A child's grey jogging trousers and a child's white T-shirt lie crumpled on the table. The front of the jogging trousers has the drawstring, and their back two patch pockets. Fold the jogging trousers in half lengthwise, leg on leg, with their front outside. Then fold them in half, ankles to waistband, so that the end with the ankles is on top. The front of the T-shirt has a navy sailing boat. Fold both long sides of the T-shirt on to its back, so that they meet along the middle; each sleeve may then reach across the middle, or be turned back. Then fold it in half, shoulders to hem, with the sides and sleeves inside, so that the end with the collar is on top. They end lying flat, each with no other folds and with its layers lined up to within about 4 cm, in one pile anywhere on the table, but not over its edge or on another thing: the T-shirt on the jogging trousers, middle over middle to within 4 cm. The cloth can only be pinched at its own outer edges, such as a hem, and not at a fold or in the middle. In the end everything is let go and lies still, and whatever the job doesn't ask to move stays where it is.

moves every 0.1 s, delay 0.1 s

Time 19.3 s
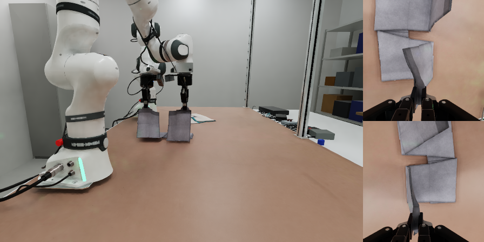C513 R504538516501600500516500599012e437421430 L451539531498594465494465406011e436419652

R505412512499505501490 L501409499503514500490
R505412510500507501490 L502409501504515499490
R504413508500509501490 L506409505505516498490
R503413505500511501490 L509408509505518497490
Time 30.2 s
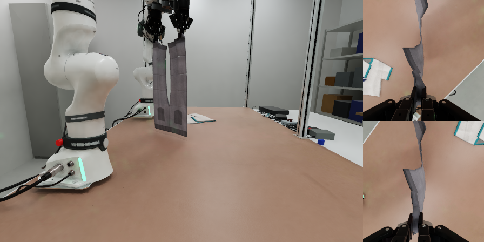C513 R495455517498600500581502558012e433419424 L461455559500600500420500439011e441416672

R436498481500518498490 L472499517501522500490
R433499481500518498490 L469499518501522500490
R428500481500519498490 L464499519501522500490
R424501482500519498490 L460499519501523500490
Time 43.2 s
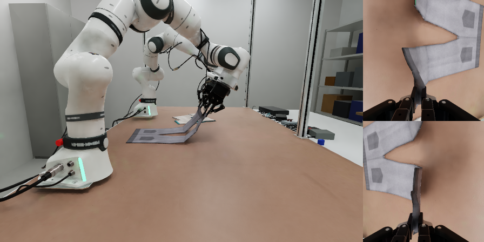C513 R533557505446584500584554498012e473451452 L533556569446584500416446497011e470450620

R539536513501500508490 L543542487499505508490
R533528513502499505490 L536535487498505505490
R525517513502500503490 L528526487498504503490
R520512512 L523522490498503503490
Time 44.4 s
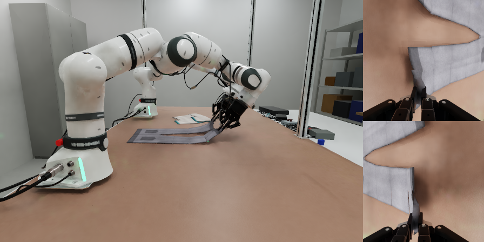C513 R548571508440580501580560499012e490484454 L548571566440580502420440501011e492480620

R498499501 L502502498
L501499498
L500498498
L500497499
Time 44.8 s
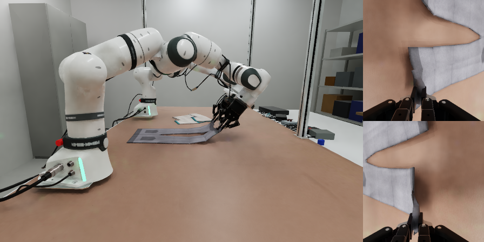C513 R548571509440580501580560498012e490484454 L549572566440580502420440502011e493483621

L499498500
hold
hold
hold
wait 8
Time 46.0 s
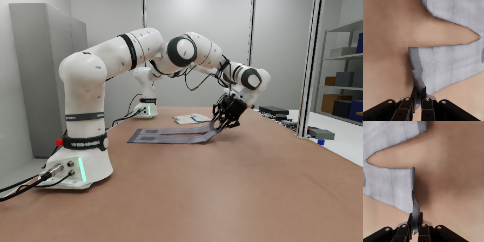C513 R548571509440580501580560498012e490484454 L549572566440580502420440502011e493482621

hold
hold
hold
hold
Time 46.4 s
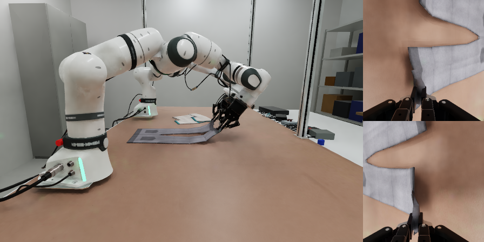C513 R548571509440580501580560498012e490484454 L548571565439579501421439501011e492482621

L502501500
L502502500
L502502500
R500500500500500500519 L502502500500500499518
R500500500500500500519 L502501501501500500518
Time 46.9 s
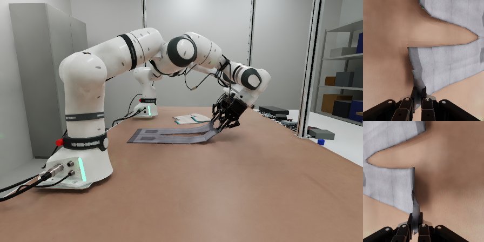C513 R548571509440580501580560498012e490484454 L548571565440580501420440502011e492482621

R500500500500500500519 L501501501501500500518
R500500500500500500510 L501501501501500500510
hold
hold
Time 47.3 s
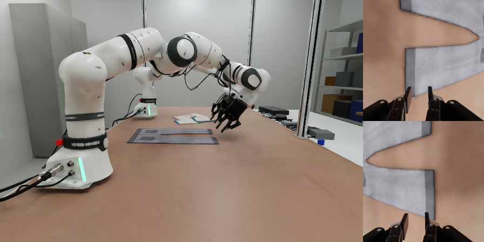C513 R548571509440580501580560498030e490484454 L549571565440580501420440502029e492482621

hold
hold
hold
hold
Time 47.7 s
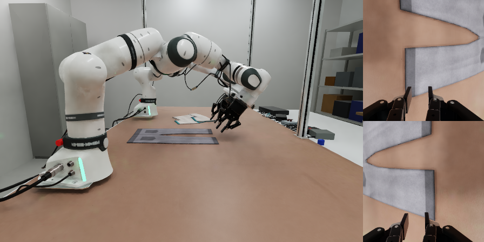C513 R548571509440580501580560498030e491485454 L549571565440580501420440502030e492482621

hold
R501497500 L503497501
R503493500 L504493500
R508477501499500499500 L510476503
R514463502499501498500 L515460506500500499500
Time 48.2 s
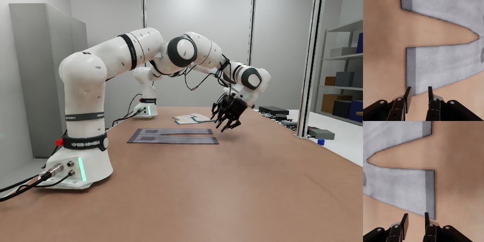C513 R548569509439579501579561499030e491485454 L549570566440580502420440502030e493481621

R509463508497505495510 L512457520500501497510
R505474509497505495510e493479503 L506464523499501496510
R494480513495508493510 L496464537499501495509
R482485519493511490500 L484466552498502494500
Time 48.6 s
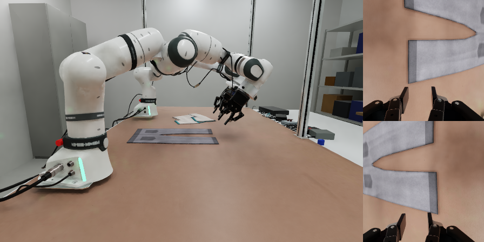C513 R551560511443582503582557495040e490482454 L555560572443582503418443501040e492475623

R480489514494510492500 L479474546497501495500
R470487513492511490500 L468473559496501494500
R466486510491513489500 L462474567496501493500
R464487510490516487500 L459473577495502491500
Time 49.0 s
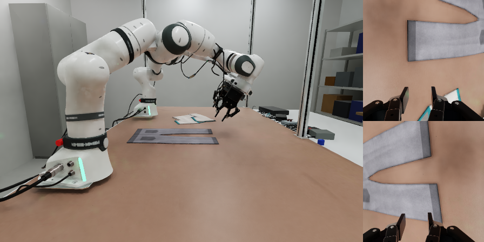C513 R547558521452587504586548483040e482470458 L555552587451587505413451502039e482456625

R461486510489516486500 L455471581494502491500
R460486509489516485500 L452471581493502491500
R459489509489517485500 L452472577493502492500
R460492509489519485500 L453474573492503492500
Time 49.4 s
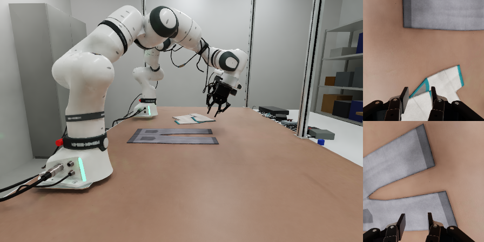C513 R537554530464593504586535464040e470456462 L550543613462592507408462503039e468436635

R456501517489525486500 L457477560492502494500
R453509524490530487500 L462479549492502496500
R450517532490535488500 L467480539493500497500
R448522537491538488500 L472481534494499497500
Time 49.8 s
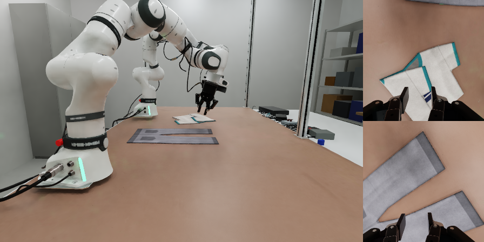C513 R524556543475597505574522437040e457449465 L543535633468594506406467505039e458422654

R447525542491540488500 L476480533495498497500
R447525545492542488500 L477480533495498496500
R450525547492542488500 L478480532495497496500
R455526548493542488500 L478480531494497497500
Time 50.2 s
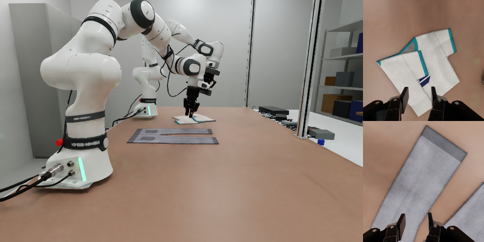C513 R505564560486599504542510410040e445450472 L541528647471596507404471503039e453418671

R462525545493539488500 L478481528494498497500
R469524545494536488500 L478482527494498498500
R484516533495525490500 L479487516495499499500
R497510522497516492500 L481492506495499500500
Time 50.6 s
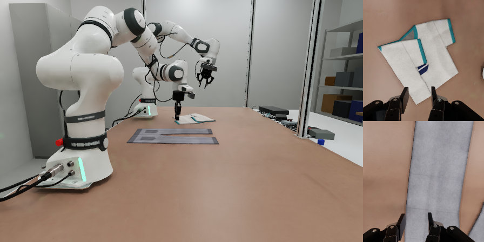C513 R489572574495600501505501400040e436456479 L539522658474597504403474501039e447417686

R508503509498508494500 L483498497497500500500
R514497501499504496500 L485502494
R513494497499502497500 L486503493
R510493496 L487503493
